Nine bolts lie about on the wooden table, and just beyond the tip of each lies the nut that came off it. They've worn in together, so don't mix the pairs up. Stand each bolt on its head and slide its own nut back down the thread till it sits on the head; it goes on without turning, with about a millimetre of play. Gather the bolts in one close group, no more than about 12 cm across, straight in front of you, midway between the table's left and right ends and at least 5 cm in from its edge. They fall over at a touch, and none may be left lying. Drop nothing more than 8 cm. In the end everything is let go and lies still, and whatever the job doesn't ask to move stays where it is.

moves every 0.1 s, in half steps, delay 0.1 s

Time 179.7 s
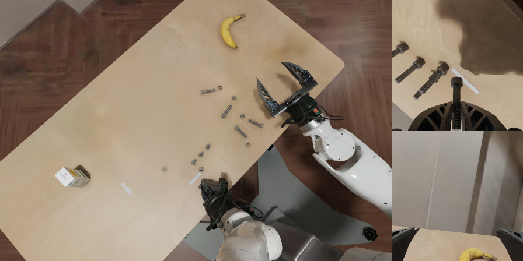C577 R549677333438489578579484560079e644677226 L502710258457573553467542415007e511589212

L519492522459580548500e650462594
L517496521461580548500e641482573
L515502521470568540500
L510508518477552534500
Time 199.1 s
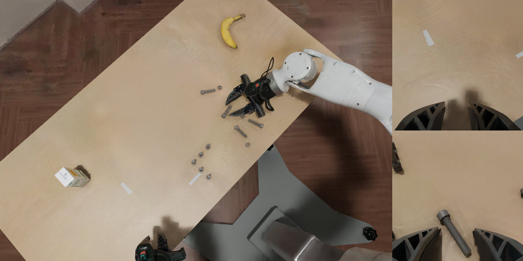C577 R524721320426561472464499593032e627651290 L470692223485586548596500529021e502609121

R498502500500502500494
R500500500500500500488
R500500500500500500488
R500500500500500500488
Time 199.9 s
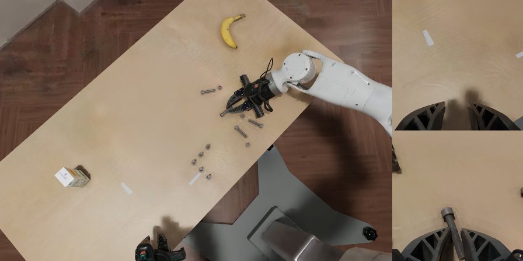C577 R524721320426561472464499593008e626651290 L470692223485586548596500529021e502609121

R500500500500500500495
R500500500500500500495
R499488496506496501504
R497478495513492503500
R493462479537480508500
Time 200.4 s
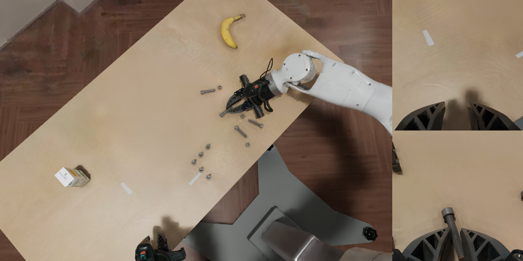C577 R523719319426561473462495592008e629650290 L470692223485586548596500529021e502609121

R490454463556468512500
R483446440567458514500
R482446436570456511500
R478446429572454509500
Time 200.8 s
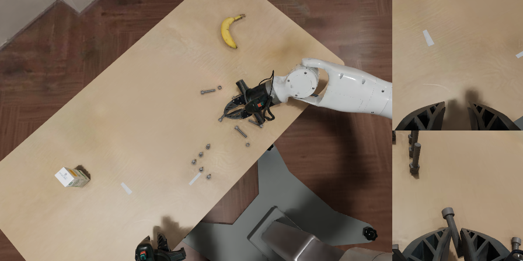C577 R520710310426566483443453567008e637647292 L470692223485586548596500529021e502609121

R476446431572454509500
R474446430571452507500
R474450430573452504500
R472456428572452502500
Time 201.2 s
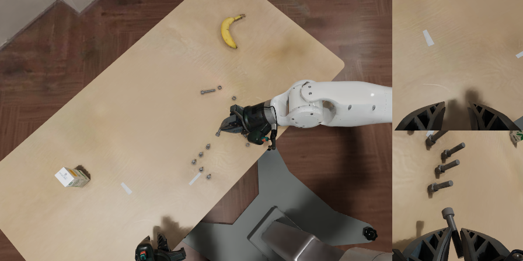C577 R515700297428569495431428512008e638643295 L470692223485586548596500529021e502609121

R471464426574452500500
R469476425575450498500
R469488425574448494500
R473520432570450491500
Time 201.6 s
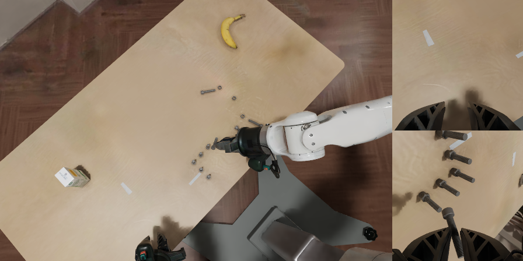C577 R510697284429570509436441451008e632641296 L470692223485586548596500529021e502609121

R475544442566454491500
R487566460543468492500
R493570477523482493500
R497556495511492495500
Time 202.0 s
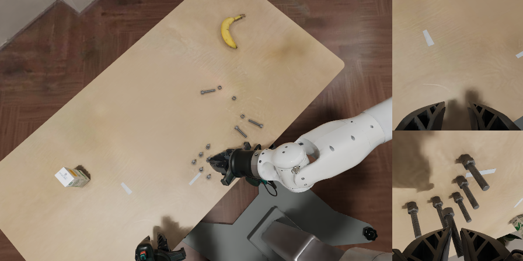C577 R506707276429569515449466421008e623642295 L470692223485586548596500529021e502609121

R499540496
R500518500
R502508502
hold
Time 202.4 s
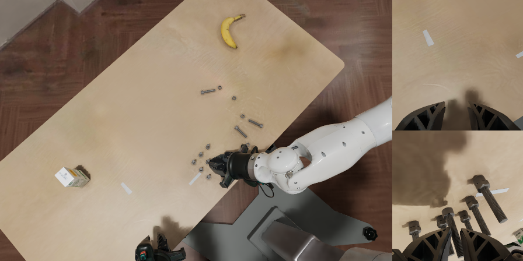C577 R506712275430570515450467420008e621643294 L470692223485586548596500529021e502609121

hold
R500506502
R500510502
R500512502
R500510500
R500508500502500500514
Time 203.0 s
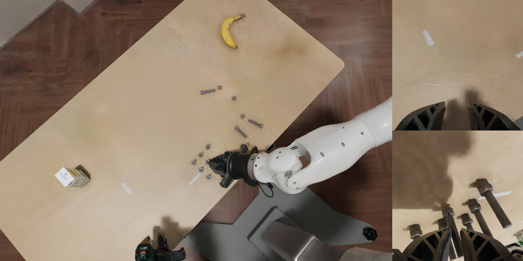C577 R506714275430570515450467420008e621644294 L470692223485586548596500529021e502609121

R500504500502500500514
R500502500500500498510
hold
hold
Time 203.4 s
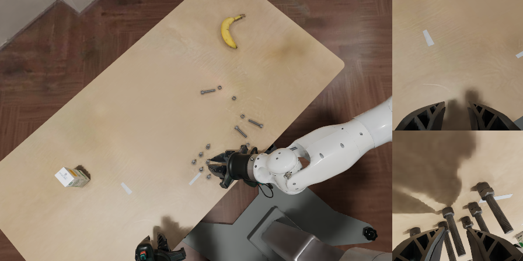C577 R507714275430570515450468420020e621644294 L470692223485586548596500529021e502609121

hold
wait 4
R500484502
R501468504
R511444530492508502500
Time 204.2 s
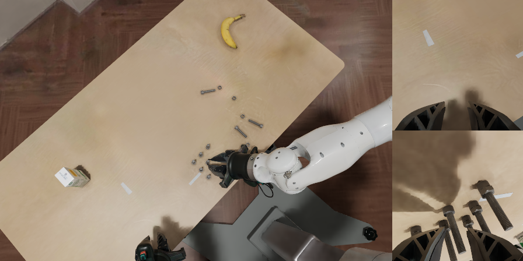C577 R507712275431570515450468420020e623643295 L470692223485586548596500529021e502609121

R525430556484516503500
R535448582462538504500
R538474588441556503500
R540496589433566503500
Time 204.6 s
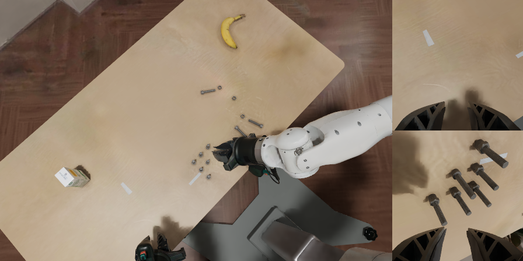C577 R512702288433573512434448446020e630639297 L470692223485586548596500529021e502609121

R540506587433568501500
R541516581434570498500
R539516582436572498500
R537520576436574496500
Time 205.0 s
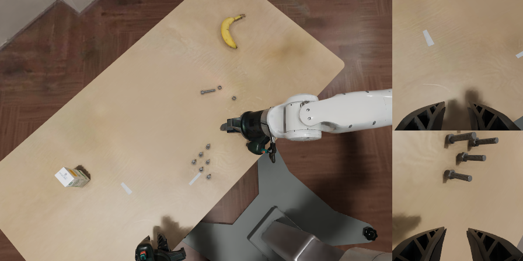C577 R519703303438578507423437513020e637641296 L470692223485586548596500529021e502609121

R538524578436576496500
R535526572437576494500
R534528568437576492500
R528528563439576493500
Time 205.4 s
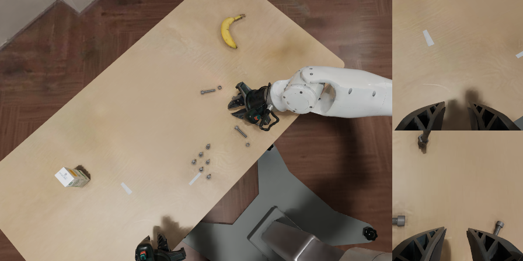C577 R526707318444583502447462576020e636644294 L470692223485586548596500529021e502609121

R528532561443576490500
R521534549453564490500
R513530538461552492500
R505528523479530497500
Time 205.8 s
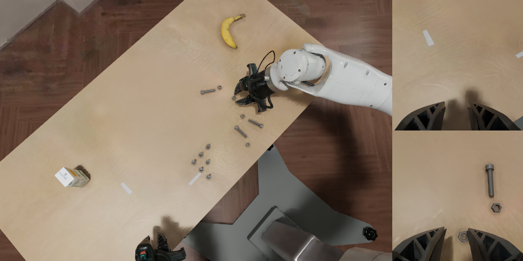C577 R530712328448586498483493598020e632647293 L470692223485586548596500529021e502609121

R499526515491514498500
R499516504
R500506500
hold
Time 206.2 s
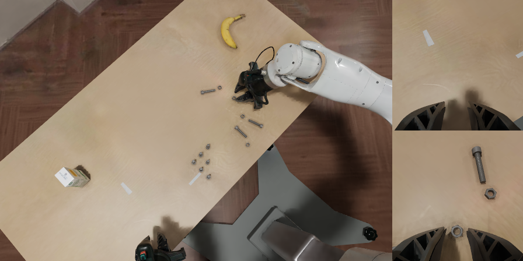C577 R531716330449586497493500600020e628649291 L470692223485586548596500529021e502609121

hold
R496510501500506500500
R494518501500510500500
R493526495500512500500
R495526495500514500500
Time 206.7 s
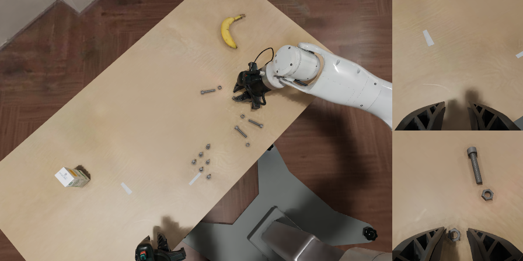C577 R529718331449586501500499600020e627651290 L470692223485586548596500529021e502609121

R496520493498510500500
R496514493498506500500
R500508498500504498494
R502508498500502498494
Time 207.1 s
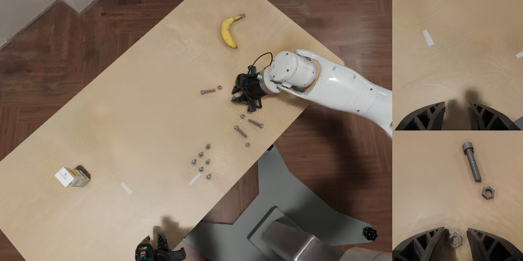C577 R528721330449586503505499600019e627653288 L470692223485586548596500529021e502609121

R502504500500500500490
R502504500500500500491
R502504500500500500493
R504504499500500498493
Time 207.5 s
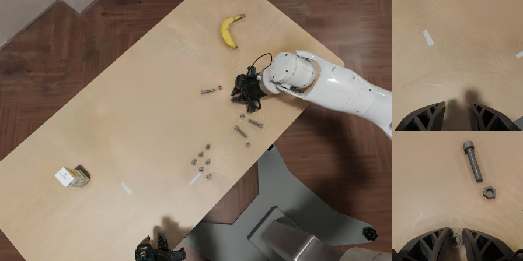C577 R528721330449586503505499600012e626653288 L470692223485586548596500529021e502609121

R504504499500500498495
R504504501500500498504
R502504502
R502504502
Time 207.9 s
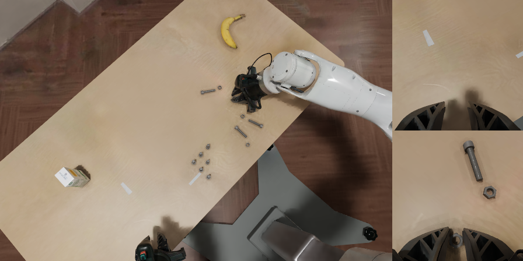C577 R528721330449586503505500600012e627653288 L470692223485586548596500529021e502609121

R502504500
R504504499
R504504499
R504504499
R502504500
R500490492500502502500
R498476484501502504500
R486464448503506514500
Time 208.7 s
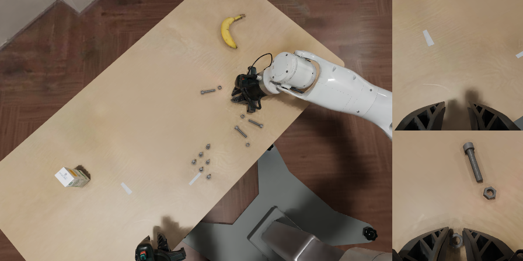C577 R528719329448585503506499600012e629655286 L470692223485586548596500529021e502609121

R475460417505510521500
R469468378501508524500
R468474366499508525500
R464478356499506525500
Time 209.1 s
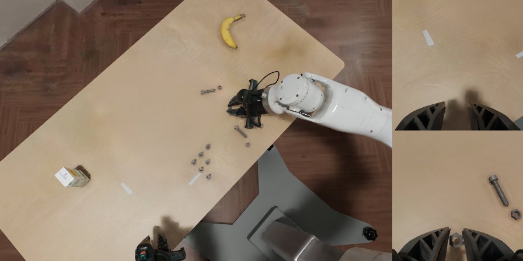C577 R521710311435575512514496599012e635664276 L470692223485586548596500529021e502609121

R464480356499508525500e521554409
R464484365499508525500e516542415
R465488372499504525500
R471496398499504521500
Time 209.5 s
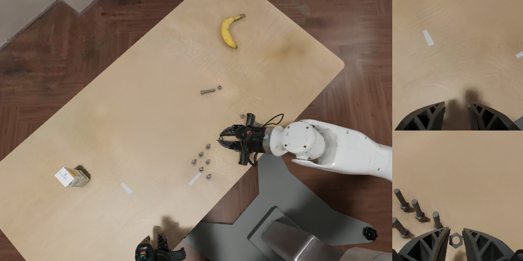C577 R514705286423562518520497598012e638673260 L470692223485586548596500529021e502609121

R476502419498504517500
R483506451498504511500
R487510468499502506500
R493506487
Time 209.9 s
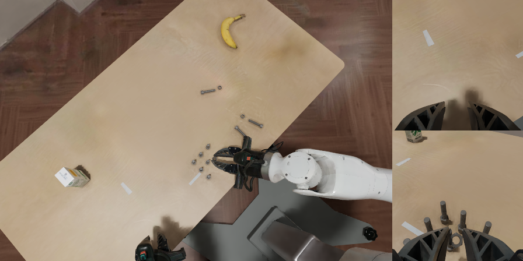C577 R510705276418555520523500597012e639676251 L470692223485586548596500529021e502609121

R499506494
hold
hold
R494504499
R489506498
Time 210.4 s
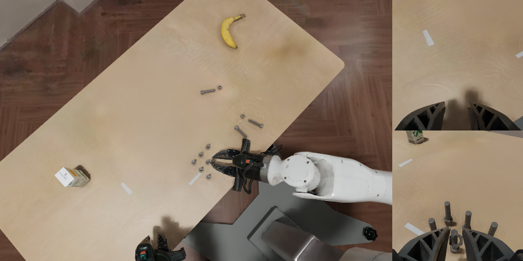C577 R509706275419555519523500597012e638676250 L470692223485586548596500529021e502609121

R487504499
R488504503
R490502502
R492502502
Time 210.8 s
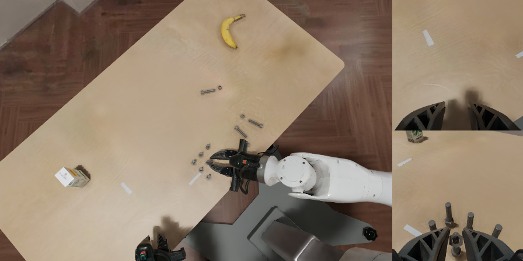C577 R507707275419555520523500597012e636677250 L470692223485586548596500529021e502609121

R494502501
R494502501
R494500501
R494500499
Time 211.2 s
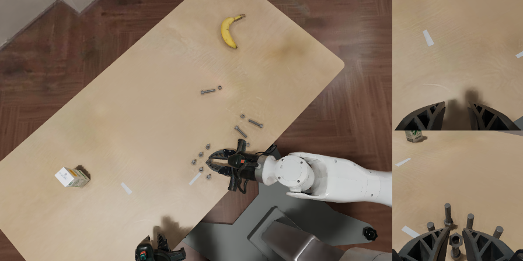C577 R506708275419555520523500597012e635677251 L470692223485586548596500529021e502609121

R494500501
R494502501e497496513
R496500501e499496513
hold
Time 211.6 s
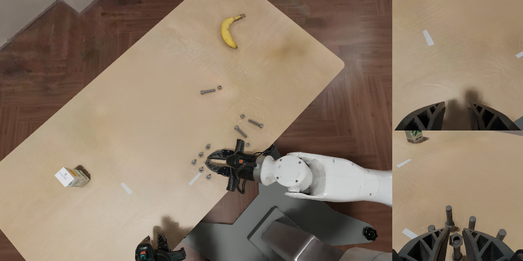C577 R506708275418555519523500597012e635676251 L470692223485586548596500529021e502609121

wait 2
R500502500
R500504500
R500506500498498490500
R500506500496498480500
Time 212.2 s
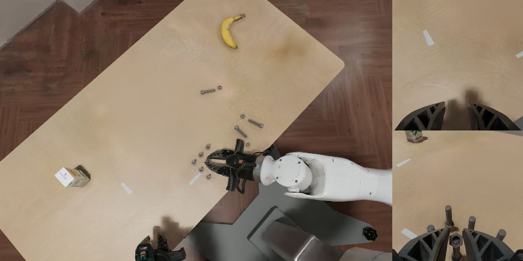C577 R506709275420557519523500597012e633676252 L470692223485586548596500529021e502609121

R498504500492500471500
R496504501490500465500
R496510501491500461500
R494512501491500459500
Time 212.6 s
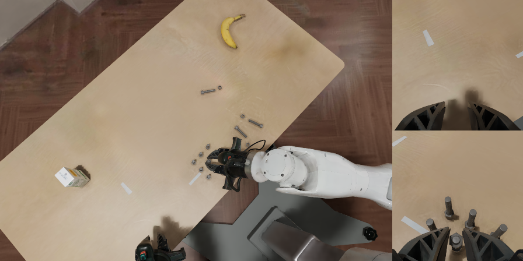C577 R505710274433573514523503597012e624673258 L470692223485586548596500529021e502609121

R503524512497498460500e437416639
R509534523499500459500e438422606
R510530526502500473514e458444569
R496500528507500494509
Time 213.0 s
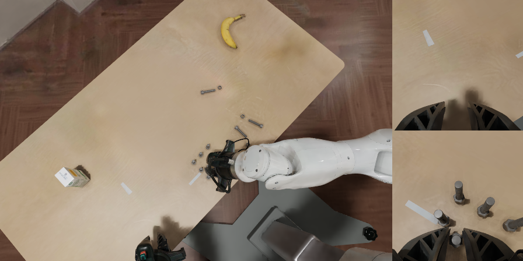C577 R506715274450586510522501597015e615664274 L470692223485586548596500529021e502609121

R497498507502500500505
hold
Re500494508
Re500494508
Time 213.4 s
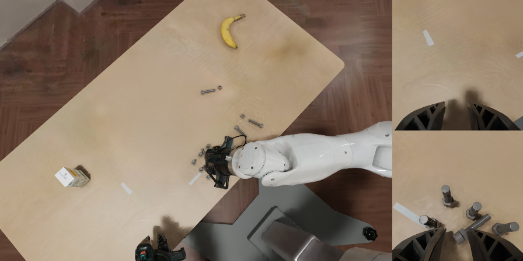C577 R505715274450586511522501597021e614662276 L470692223485586548596500529021e502609121

R501500504
hold
hold
hold
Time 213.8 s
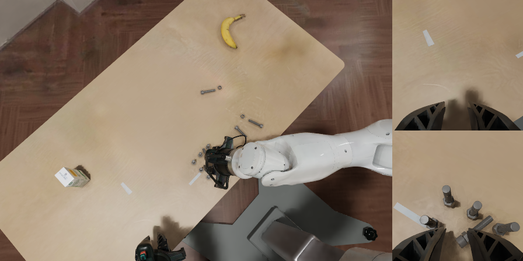C577 R505715275450586511522500597021e613660278 L470692223485586548596500529021e502609121

hold
R502490502504492499500
R506480501507486496500
R507472503518462490500
R504470501525440484500e465370598
R504464526535426482500
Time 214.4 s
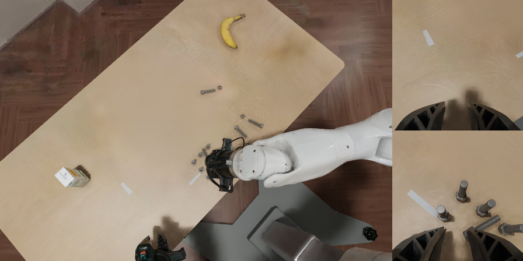C577 R507713271454588506502494600021e612653284 L470692223485586548596500529021e502609121

R498462537539420483500
R499470531537418482500
R496472528533416484500e433344513
R494476526529414485500e439364493
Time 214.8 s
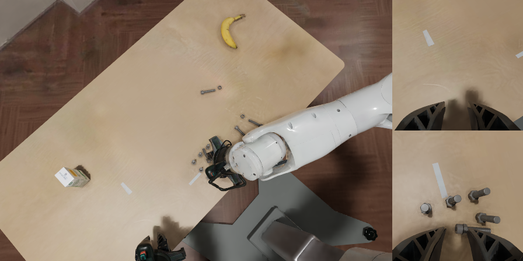C577 R509710273464593499439477576021e600622295 L470692223485586548596500529021e502609121

R494478530530414487500
R495486522526414488500
R497492515522412487500
R497498513518414490500
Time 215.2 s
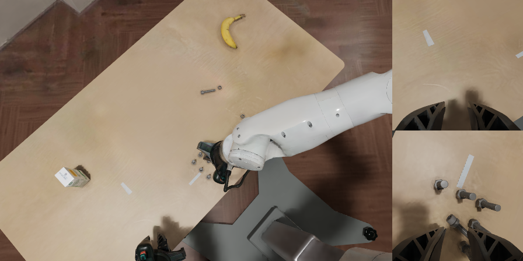C577 R509708276475597495405476519021e591605292 L470692223485586548596500529021e502609121

R496504511515418493500
R500514508511432493500
R497518505507444494500
R496520501503464495500
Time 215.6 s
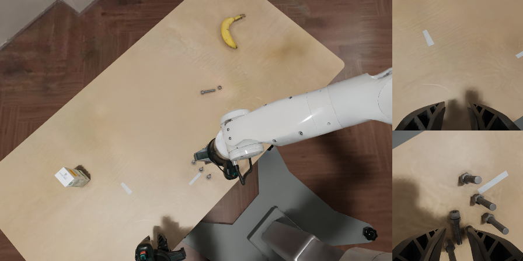C577 R509709278483598491408481467021e586603289 L470692223485586548596500529021e502609121

R498522498502482498500e490524494
R499516496502494500500e498518500
R501508494
hold
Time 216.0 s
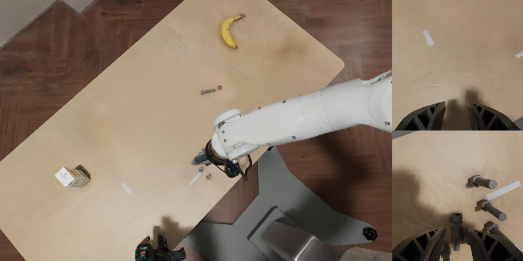C577 R508712278484598491410482460021e585605288 L470692223485586548596500529021e502609121

hold
hold
R498512498
R495522497
R495528495498500500500
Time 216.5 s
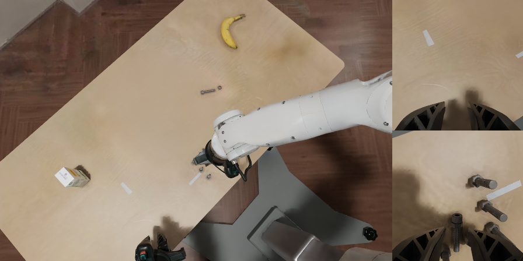C577 R508714278484598491410482460021e584607287 L470692223485586548596500529021e502609121

R497528495
R496526499498500502500
R495524497
R498520498
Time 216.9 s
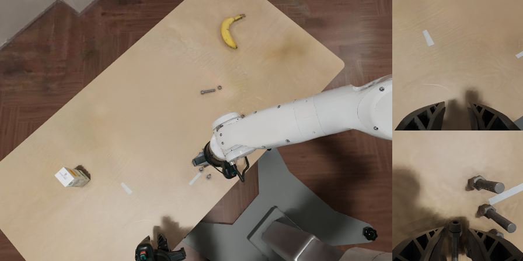C577 R507719278483598490410481460021e583610286 L470692223485586548596500529021e502609121

R497516497
R498510498500500500494
R500504498500500500494
R500502500500500500489
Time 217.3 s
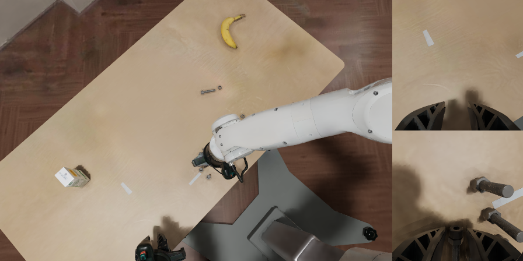C577 R507721277483598490410481460016e582612286 L470692223485586548596500529021e502609121

R500500500500500500491
R500500500500500500492
R500500500500500500495
R498496498500500500495
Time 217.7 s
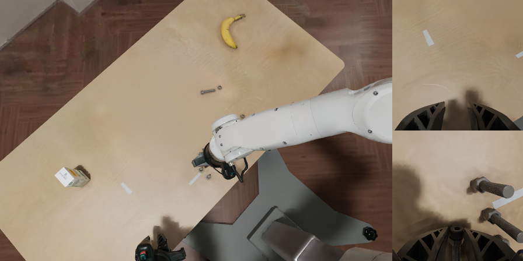C577 R507721277483598490410481460013e582612286 L470692223485586548596500529021e502609121

R498490498500500500504
R498480498
R496472499
R497462503
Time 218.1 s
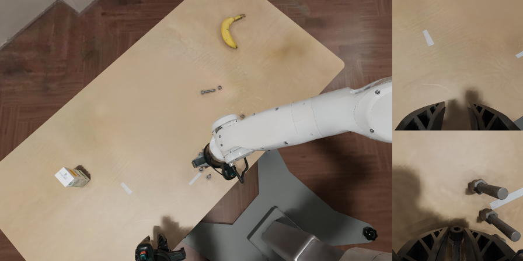C577 R507718277484598490410481460013e583610286 L470692223485586548596500529021e502609121

R497456503
R497450503
R497450503
R497452503500504502500
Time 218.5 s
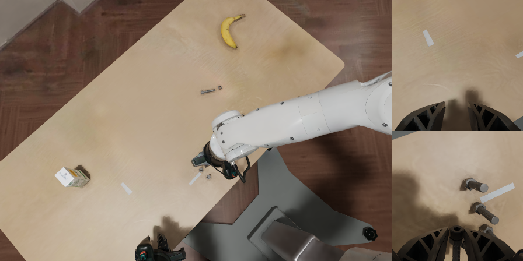C577 R507710277484598490410481460013e585605288 L470692223485586548596500529021e502609121

R499456504500510502500
R504466507500528502500
R507474511500544502500
R511486512500564500500
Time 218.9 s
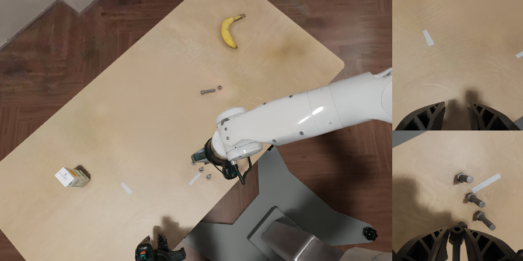C577 R508704278481598494404480479013e587601290 L470692223485586548596500529021e502609121

R514492515498580500500
R520504514498590500500e523532519
R521516514498596500500e520550518
R524530507494600501500
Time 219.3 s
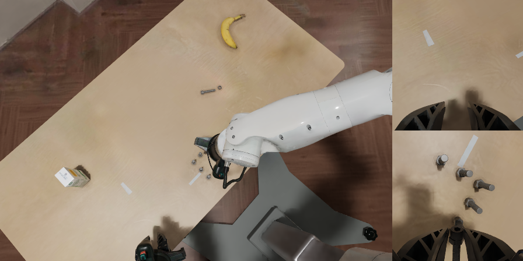C577 R511703283481598508411479542013e590605292 L470692223485586548596500529021e502609121

R525536511496602501500
R525544513496602501500
R525550511494600501500
R522546526502602500500e459490470
